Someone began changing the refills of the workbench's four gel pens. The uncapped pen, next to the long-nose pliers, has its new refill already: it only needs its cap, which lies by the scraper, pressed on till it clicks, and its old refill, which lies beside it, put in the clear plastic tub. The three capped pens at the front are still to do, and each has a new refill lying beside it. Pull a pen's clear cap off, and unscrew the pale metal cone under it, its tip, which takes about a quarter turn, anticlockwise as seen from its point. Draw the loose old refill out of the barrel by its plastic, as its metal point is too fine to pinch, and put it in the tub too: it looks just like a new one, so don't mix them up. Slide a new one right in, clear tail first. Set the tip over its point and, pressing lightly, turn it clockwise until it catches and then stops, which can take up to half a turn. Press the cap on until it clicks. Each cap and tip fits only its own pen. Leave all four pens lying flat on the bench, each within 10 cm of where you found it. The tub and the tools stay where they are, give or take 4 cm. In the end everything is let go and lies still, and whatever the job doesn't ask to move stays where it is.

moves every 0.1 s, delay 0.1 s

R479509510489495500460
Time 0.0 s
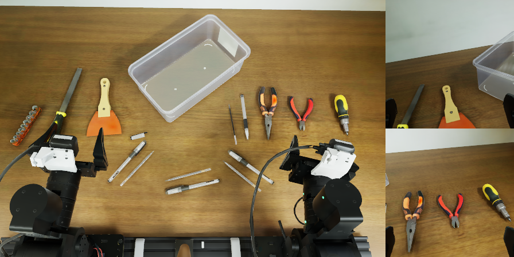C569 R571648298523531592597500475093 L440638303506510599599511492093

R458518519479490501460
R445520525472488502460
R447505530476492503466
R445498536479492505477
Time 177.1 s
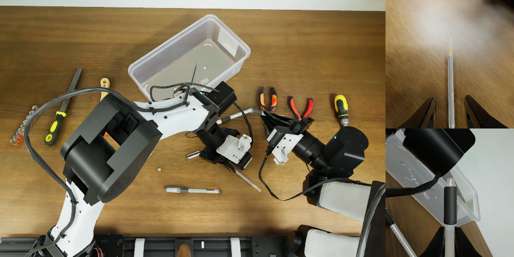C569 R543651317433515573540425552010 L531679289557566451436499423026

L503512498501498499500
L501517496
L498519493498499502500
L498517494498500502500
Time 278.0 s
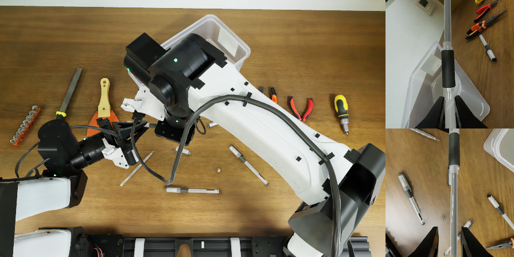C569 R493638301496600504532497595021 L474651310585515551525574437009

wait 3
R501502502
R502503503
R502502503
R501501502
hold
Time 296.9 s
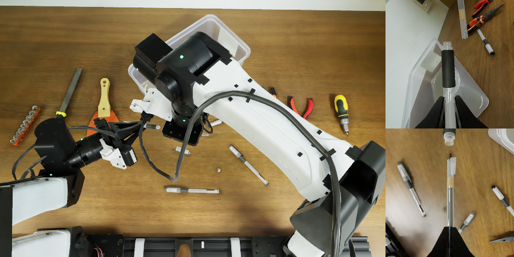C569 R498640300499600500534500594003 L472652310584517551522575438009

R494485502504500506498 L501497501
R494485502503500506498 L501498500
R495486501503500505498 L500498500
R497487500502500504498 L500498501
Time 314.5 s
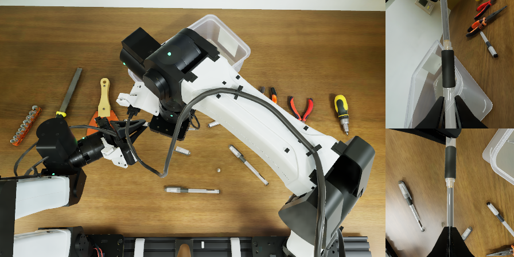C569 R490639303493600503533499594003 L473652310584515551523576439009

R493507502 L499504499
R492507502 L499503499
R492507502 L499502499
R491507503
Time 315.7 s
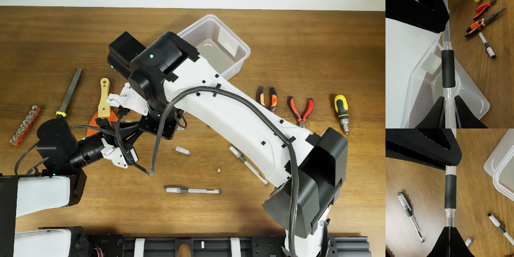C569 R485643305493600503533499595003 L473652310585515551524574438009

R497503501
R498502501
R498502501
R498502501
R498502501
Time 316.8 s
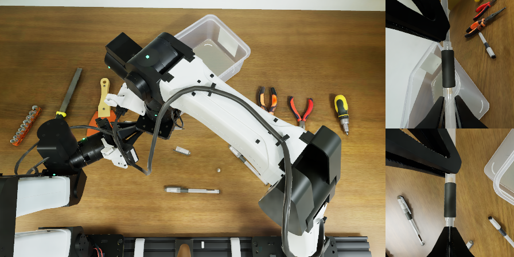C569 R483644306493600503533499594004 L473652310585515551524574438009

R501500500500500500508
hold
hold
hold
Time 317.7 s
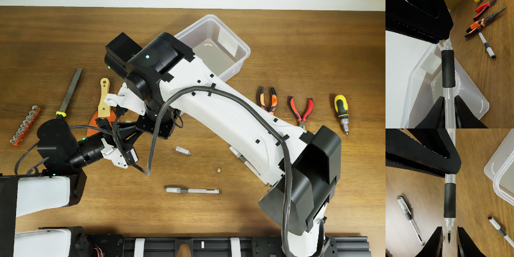C569 R484644305495600502533500594014 L473652310585515551524574438009

R519460496
R513465499503500503500
R509472502504500504500
R508481502503499503500
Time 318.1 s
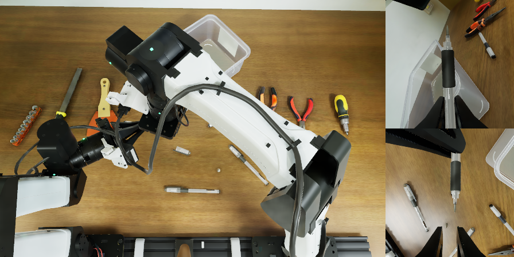C569 R486638303495600502533500594014 L473652310585515551524574438009

R508486501
R508486501
R508486501
R506487502
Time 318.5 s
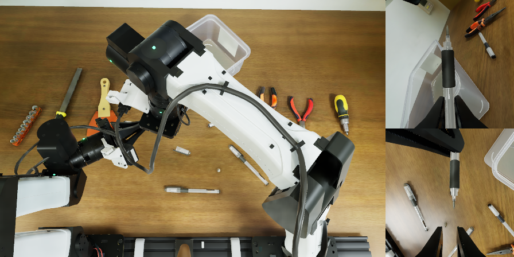C569 R487637303495600502533500594014 L473652310585515551524574438009

R504490501
R502496500
hold
hold
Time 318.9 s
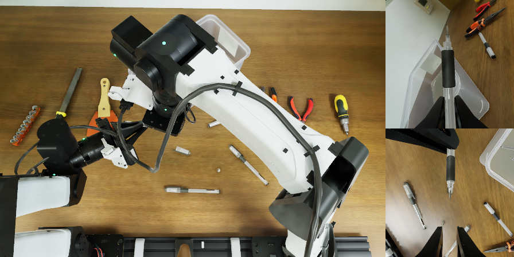C569 R488633304493600504532499595014 L473652310585515551524574438009

R501502500
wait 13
R514522494499506498508
R528542487498511498508
R541556481497515496500
R544555479498517497500
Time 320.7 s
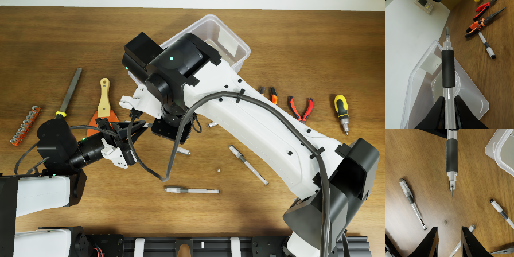C569 R495645300495600502538500592021 L473652310585515551524574438009

R544554479498518497500
R544555478498519497500
R542555480498519496500
R539554481498519496500
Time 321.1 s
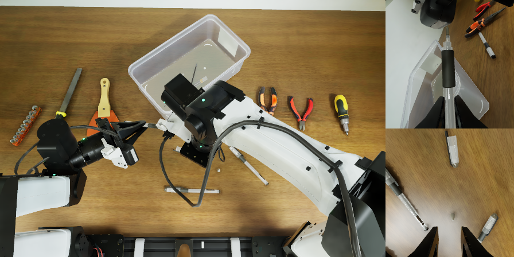C569 R508662294498600501552500586021 L473652310585515551524574438009

R527547487499513498500
R516541491499508499500
R507524495500505500500
R505514495499503499500
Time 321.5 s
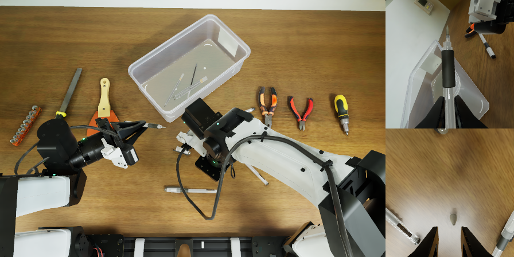C569 R515677291499600501561500579021 L473652310585515551524574438009

R504509495498503498500
R503508496
R503508497
R503508497
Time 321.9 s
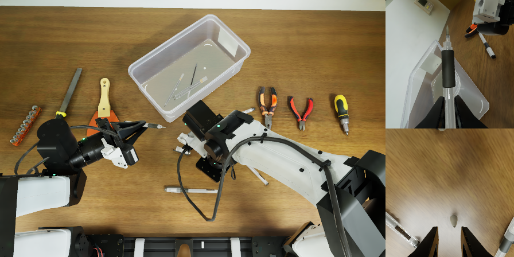C569 R516678291500600501562500578021 L473652310585515551524574438009

R503507497
R502505497
R501502499
hold
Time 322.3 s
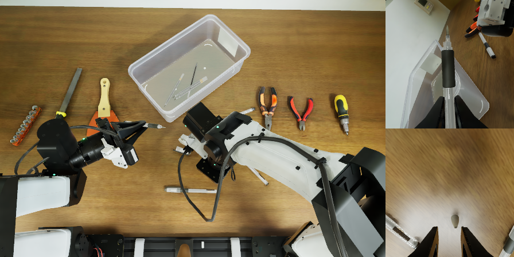C569 R517679290501600499563500577021 L473652310585515551524574438009

hold
hold
R502503500
R503505500
R505507500
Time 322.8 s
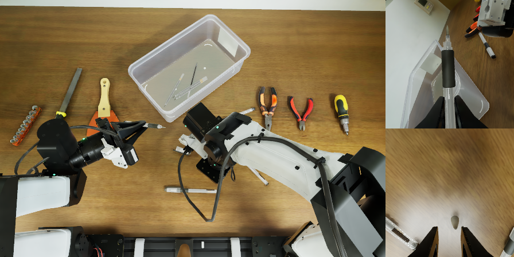C569 R517680290501600500564500577021 L473652310585515551524574438009

R506507500
R505508500500499500500
R504510500
R503511500
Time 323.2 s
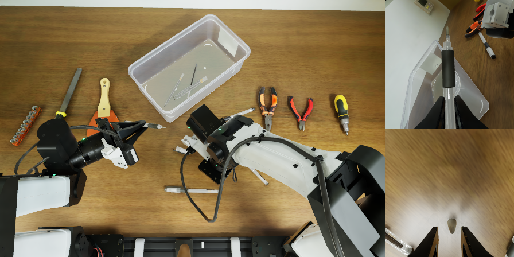C569 R518682290501600500565500576021 L473652310585515551524574438009

R502511499
R502507500
R501503500
hold
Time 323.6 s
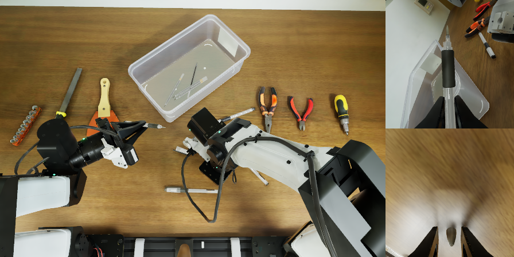C569 R518686290501600500565500576021 L473652310585515551524574438009

hold
hold
R500500500501497500478
R500500500501498500478
R501500500500498500494
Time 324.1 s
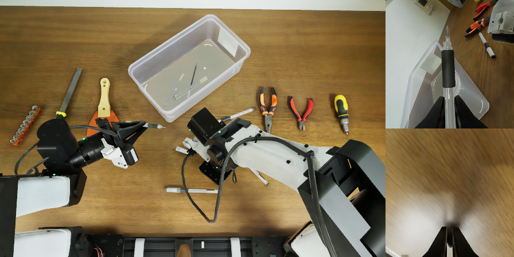C569 R518686290501600500564500577007 L473652310585515551524574438009

R501500500500499500494
R501499500500499500494
hold
hold
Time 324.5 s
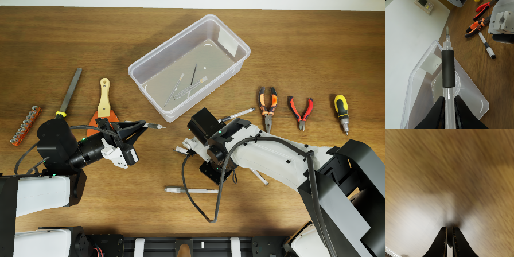C569 R518686290501600500563500578007 L473652310585515551524574438009

R500488500
R500477500
R492463504504498507494
R479450515511496517494
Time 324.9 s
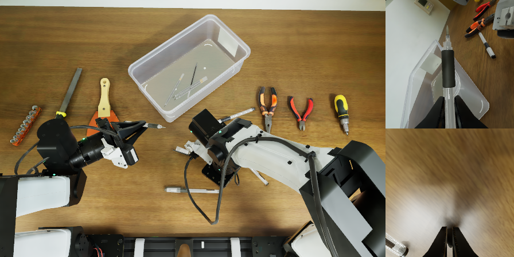C569 R521684287504600497563500578007 L473652310585515551524574438009

R466440522517492528494
R459436521519489535494
R455436518519486539494
R458440510517484538494
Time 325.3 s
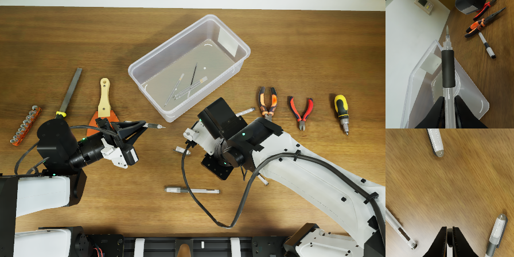C569 R513667295477596517558499581007 L473652310585515551524574438009

R460444504515482537494
R460444502515481537494
R461449500514481536494
R463455498513481534494
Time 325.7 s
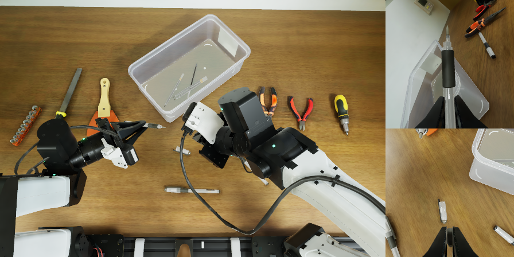C569 R501650303440573533546498589007 L473652310585515551524574438009

R468474493506486522494
R473488491500490512494
R476501494497494505494
R474508495495495503494
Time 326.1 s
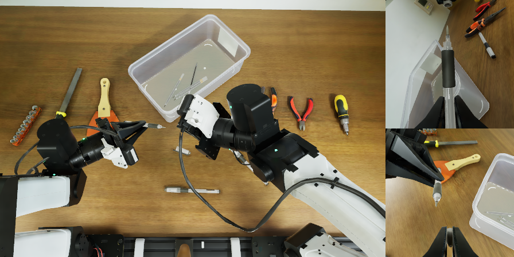C569 R492642305423553534537495593007 L473652310585515551524574438009

R480504495496496503494
R487497496497498503494
R491492496498499503494
R491491496498498503494
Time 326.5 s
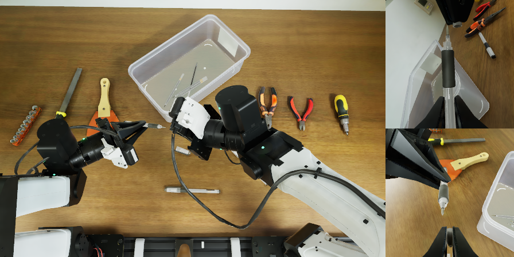C569 R489646305422554531535498594007 L473652310585515551524574438009

R491491496499498503494
R491491496499498503494
R492492497499498503494
R494492500
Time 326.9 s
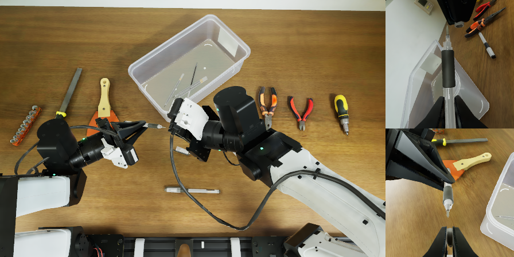C569 R488646304421554530535499594007 L473652310585515551524574438009

R495492501
R496492501
R497494501
R499497501
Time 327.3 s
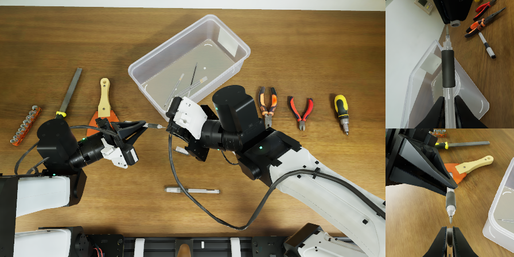C569 R487644304420553529534500594007 L473652310585515551524574438009

R500498501
hold
hold
hold
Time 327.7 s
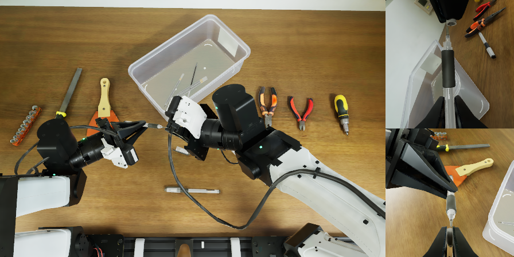C569 R486643304420552529534500594007 L473652310585515551524574438009

hold
L501502499
L502504498
L502504499
L501506498
R499501501 L501505498
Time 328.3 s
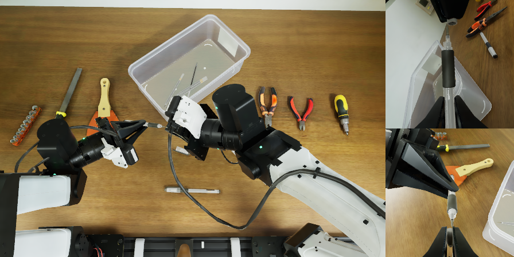C569 R486643304420552529534500594007 L473652310585515551524575439009

R497502501 L501504497
R496504502 L501504497
R494504502 L501504497
R495503501 L501504498
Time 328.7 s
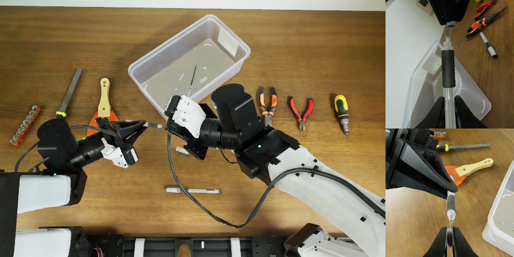C569 R486644305420552528533500594007 L474652311585515551524575439009

R497501500 L501504497
L500504498
L500503498
hold
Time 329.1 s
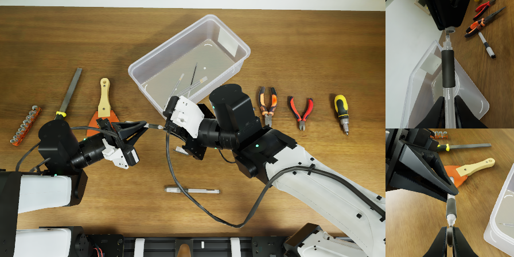C569 R485645305420552528533500594007 L474653310585515551524575438009

hold
hold
hold
hold
